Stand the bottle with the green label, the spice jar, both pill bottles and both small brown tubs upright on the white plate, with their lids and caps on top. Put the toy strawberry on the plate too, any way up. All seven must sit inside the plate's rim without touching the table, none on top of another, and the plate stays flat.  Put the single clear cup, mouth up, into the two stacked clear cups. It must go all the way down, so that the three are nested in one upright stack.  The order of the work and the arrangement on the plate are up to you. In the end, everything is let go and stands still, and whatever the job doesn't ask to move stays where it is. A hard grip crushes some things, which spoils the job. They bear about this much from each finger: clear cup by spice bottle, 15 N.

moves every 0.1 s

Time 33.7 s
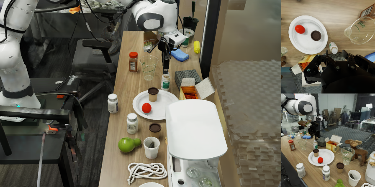C538 R530718570501600502500498600056e421606547

R506505501498502501500
R506504501
R504503501
R502501500
hold
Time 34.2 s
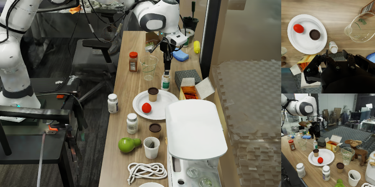C538 R531720571500600500502500600056e423608548

R499498498
R498498498
R498498499
R498498499
R498498499
R498498499
R498498499
R498499499
R498498499
R498499499
R498499499
R497499499
R497500499
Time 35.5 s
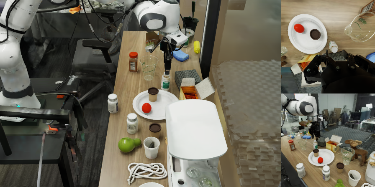C538 R532719571500600500502500600056e423608548

R497500499
R498501500
hold
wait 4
R502507501
R503513501
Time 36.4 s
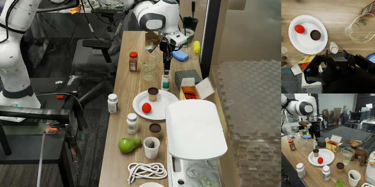C538 R531720571500600500501500600056e422608548

R504518501
R506521501
R507520501
R506518501
R507514501
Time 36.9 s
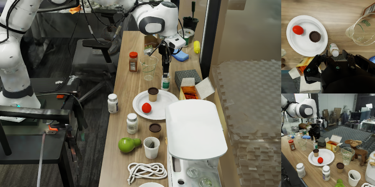C538 R529724570499600500501500600056e423609549

R507510501
R508508501
R508507501
R508507501
R508507501
R507507501
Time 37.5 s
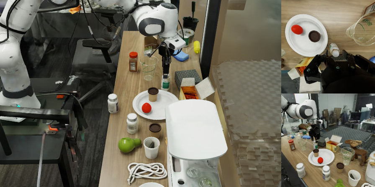C538 R530725570500600500501500600056e423609549

R506505501
R505503501
R504500502
R504498502
R503498501
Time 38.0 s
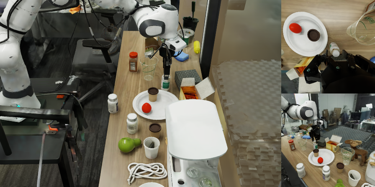C538 R531726571501600500501500600056e424610549

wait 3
R498500500
R498500501
R498500501
R498499501
R498499501
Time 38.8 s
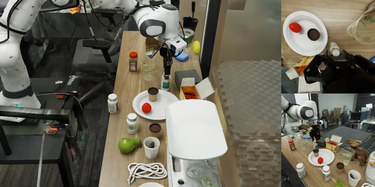C538 R532726571500600500501500600056e425610549

hold
hold
R499500500500501501460
R499500500500500500460
R500500500500500500460
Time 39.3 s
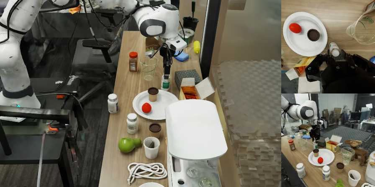C538 R531726571500600500501500600041e425610549

R500500500500500500468
R500500500500500500477
R500501499500500500485
R499502499500500500487
R499502499500500500487
R499502499500500500487
R499502499
R499502499
R499502499
R499502499
R498483498
R498465496
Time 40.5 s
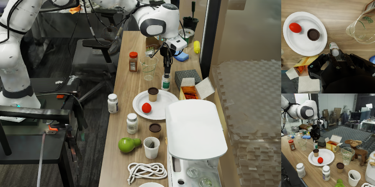C538 R532725571500600500501500600027e424610548

R493444479
R489425463
R483429440
R475441423
R469468420
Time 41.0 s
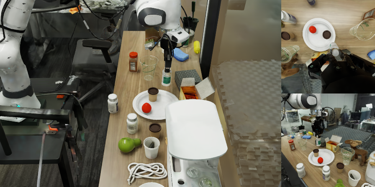C538 R530707554500600501502499600027e418602542

R467489424
R471504443
R479510460
R487505481
R493498494
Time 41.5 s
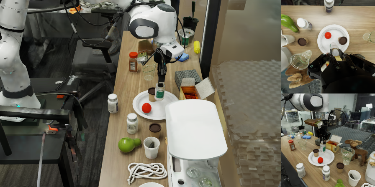C538 R522711533497600501502499600027e414598535

R497491501
R499488502499500497490
R500487502499500497490
R499488501
R498492500
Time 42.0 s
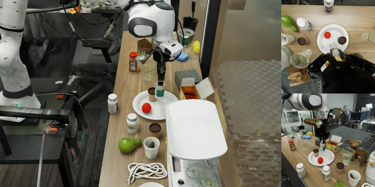C538 R522709534499600501501499600027e412597535

R498497498
R499501497
R500503497
R501503498
R502501499
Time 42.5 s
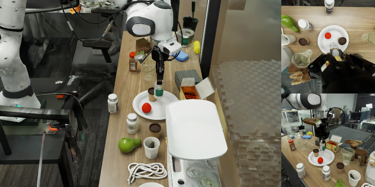C538 R521708534500600500501500600027e411596535

R502501500
R503501500
R503501500
R502501500
R502501499
R502501499
R502501500
R502501500
R502501500
R502501500
R503500500
R502500500
